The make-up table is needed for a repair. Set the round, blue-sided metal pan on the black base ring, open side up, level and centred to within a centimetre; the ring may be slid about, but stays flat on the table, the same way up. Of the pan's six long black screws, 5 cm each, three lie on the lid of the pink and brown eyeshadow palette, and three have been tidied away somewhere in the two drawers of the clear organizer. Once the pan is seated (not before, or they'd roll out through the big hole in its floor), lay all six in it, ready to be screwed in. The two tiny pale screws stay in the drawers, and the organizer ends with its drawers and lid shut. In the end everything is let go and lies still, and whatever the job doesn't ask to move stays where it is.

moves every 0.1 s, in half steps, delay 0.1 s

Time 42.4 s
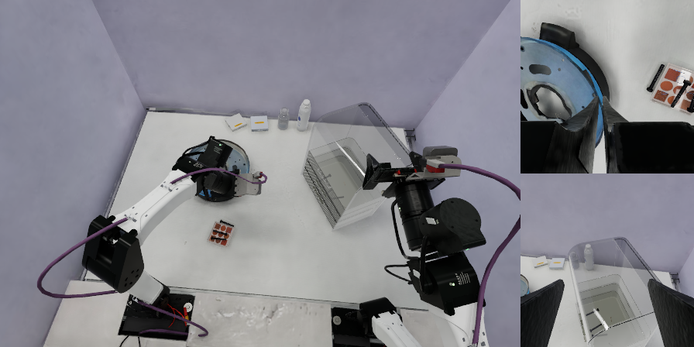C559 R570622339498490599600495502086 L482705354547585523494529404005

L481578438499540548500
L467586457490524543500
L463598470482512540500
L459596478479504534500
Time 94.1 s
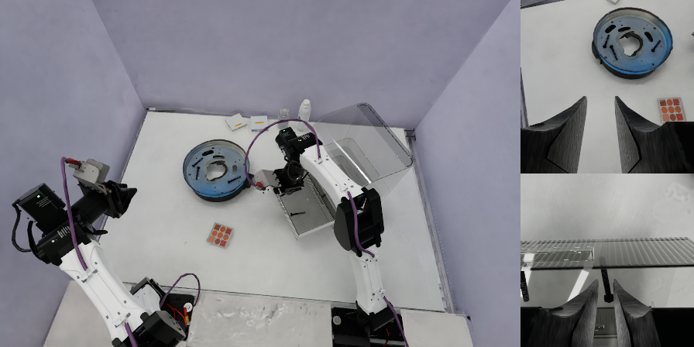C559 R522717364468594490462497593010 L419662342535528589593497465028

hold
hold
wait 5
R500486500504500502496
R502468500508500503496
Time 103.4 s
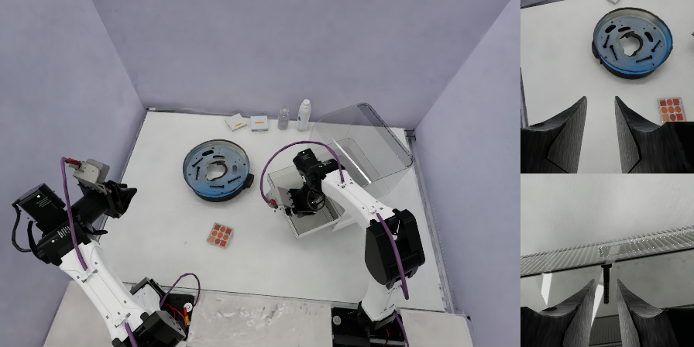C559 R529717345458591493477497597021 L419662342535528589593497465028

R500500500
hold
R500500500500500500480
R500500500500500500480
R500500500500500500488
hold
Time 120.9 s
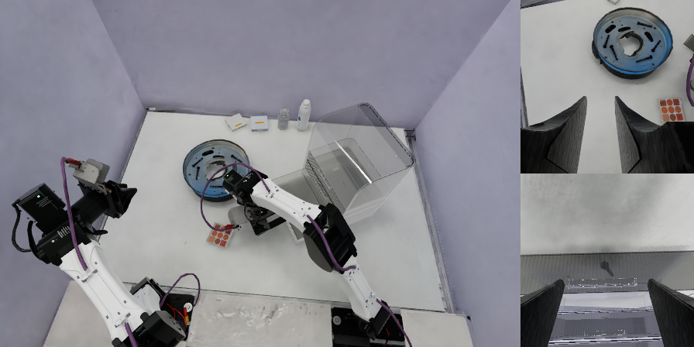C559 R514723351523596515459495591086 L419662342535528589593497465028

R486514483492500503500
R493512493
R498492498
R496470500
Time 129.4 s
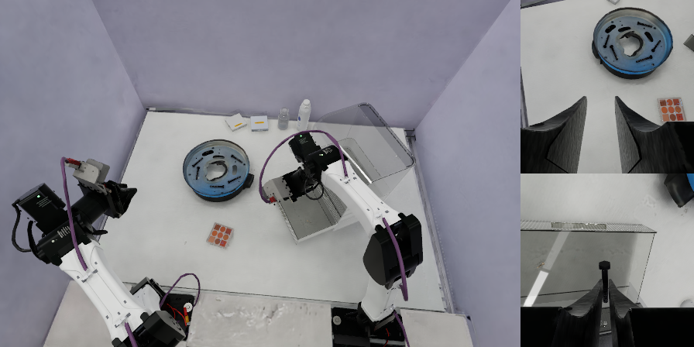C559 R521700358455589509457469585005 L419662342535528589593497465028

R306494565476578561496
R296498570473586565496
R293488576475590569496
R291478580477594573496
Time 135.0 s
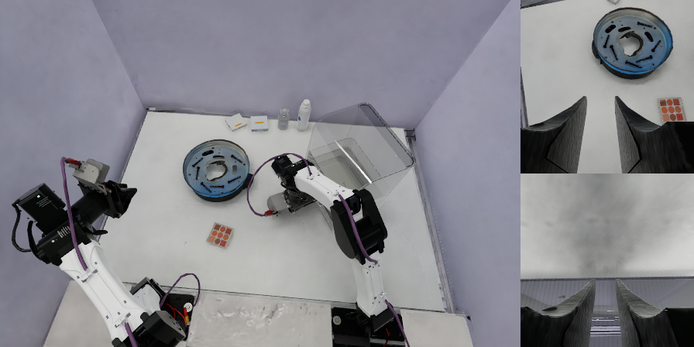C559 R545731365522597512461497592020 L419662342535528589593497465028

R527468487499496494500
R525468487499498494500
R527468485499498494500
R523470488499498494500
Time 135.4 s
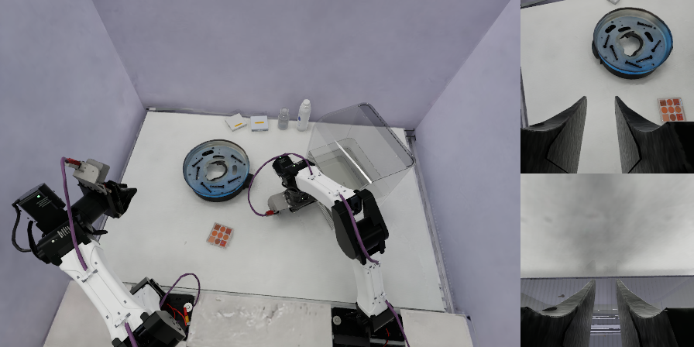C559 R546731365522597513460496592020 L419662342535528589593497465028

R519480488497498494500
R513494489495498494500
R513500491495500492500
R513500491495500494500
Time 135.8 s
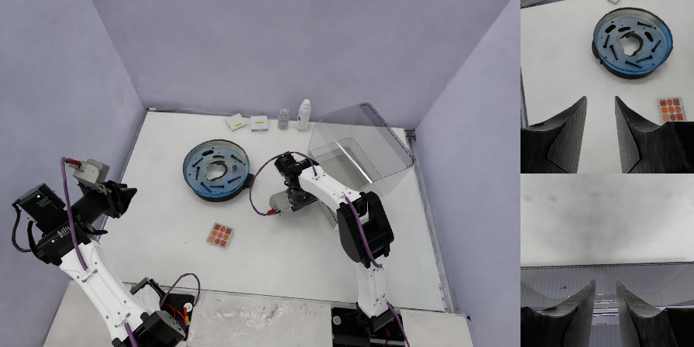C559 R547727365521597515459495591020 L419662342535528589593497465028

R513500491495502494500
R513502493495502494500
R511502493497502494500
R510502495
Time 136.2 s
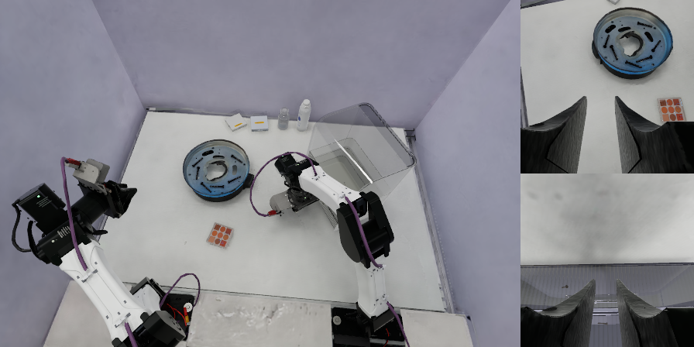C559 R547727364522597514459497591020 L419662342535528589593497465028

R506502499
R504502500
hold
hold
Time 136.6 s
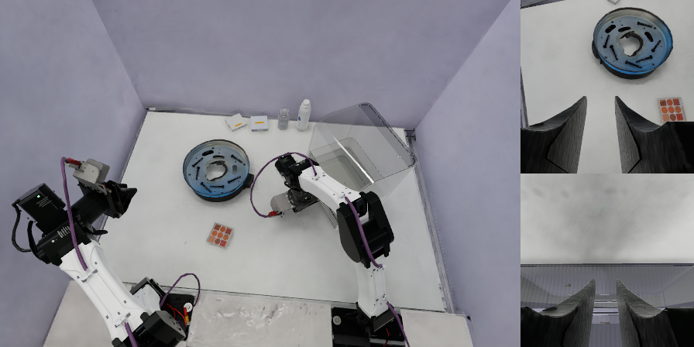C559 R548727363523596513459498591020 L419662342535528589593497465028

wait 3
R485500495500500502500
R469500489
R450480479499500506512
R428462469497498508512
R416432469495498515529
R402408470496496523522
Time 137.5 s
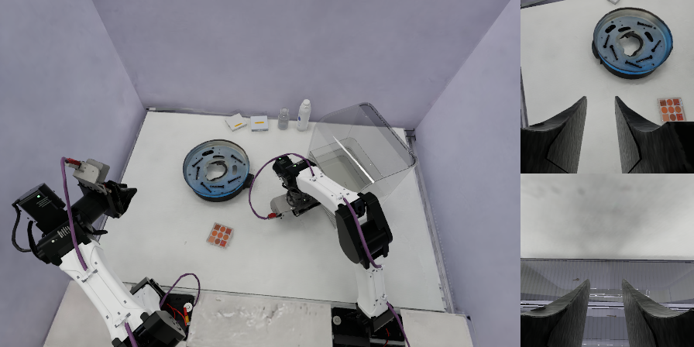C559 R548725361528595511460501592035 L419662342535528589593497465028

R415416473497498524522
R430434469494498523508
R445464472492500521505
R449484477492498521500
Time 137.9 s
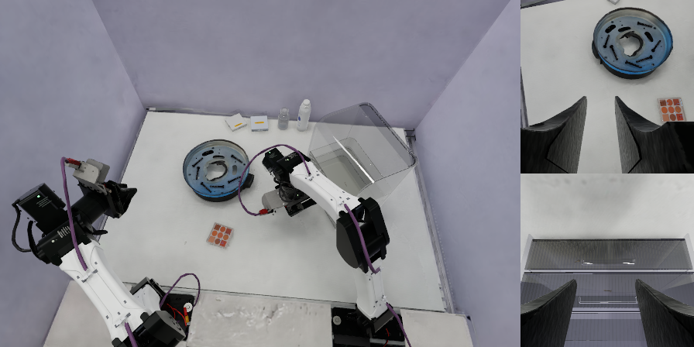C559 R541713359527596513460499591060 L419662342535528589593497465028

R448494483494498523500
R446496488496496523500
R445496492498496522500
R445496494498496522500
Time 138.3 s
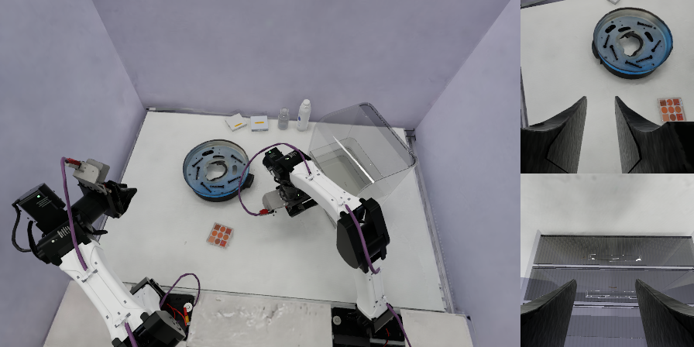C559 R542712358527596510460501592060 L419662342535528589593497465028

R449496493498496522500
R461500496498498518500
R477502496497500512500
R486502501499500508500
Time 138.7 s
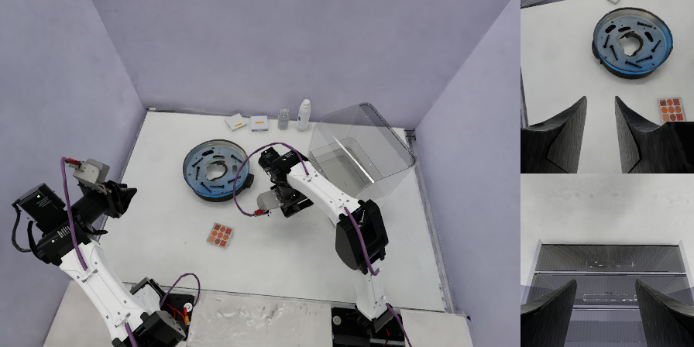C559 R536711357521597510459500591060 L419662342535528589593497465028

R492500503
hold
hold
hold
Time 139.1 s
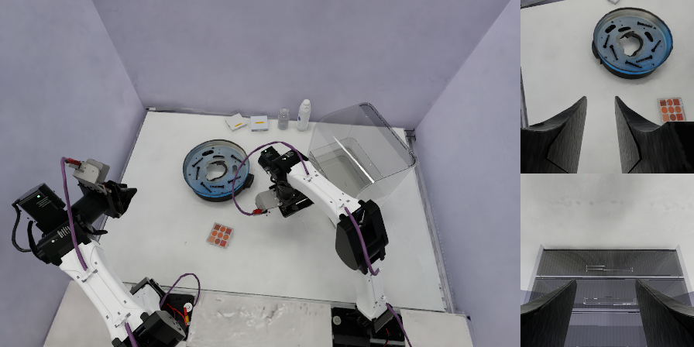C559 R535711356518598509459499591060 L419662342535528589593497465028

hold
hold
hold
hold
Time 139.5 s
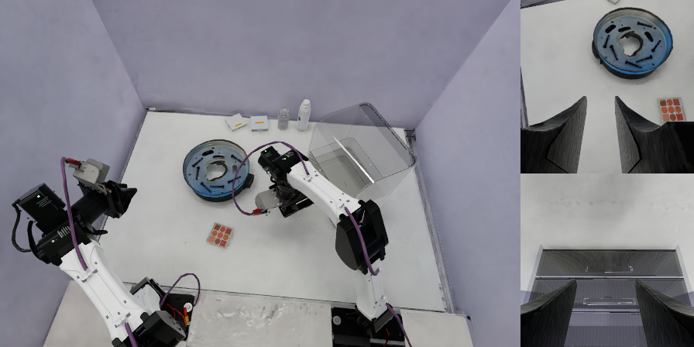C559 R535711356518598509459499591060 L419662342535528589593497465028

hold
hold
hold
hold
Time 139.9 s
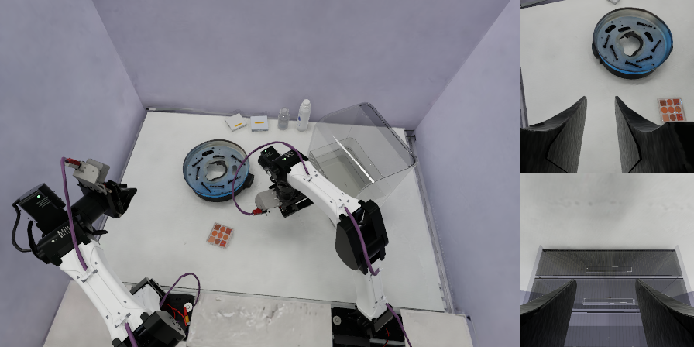C559 R535711356518598509459499591060 L419662342535528589593497465028

hold
hold
hold
hold
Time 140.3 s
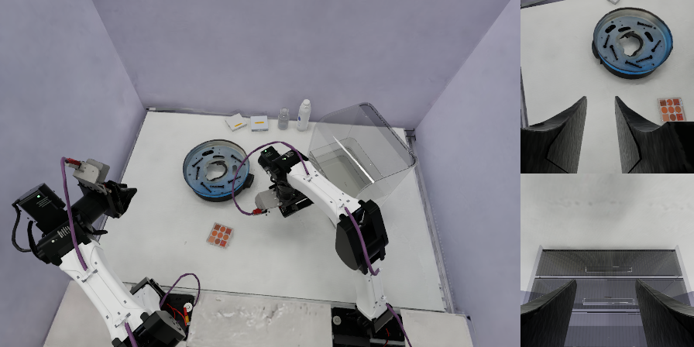C559 R535711356518598509459499591060 L419662342535528589593497465028

done
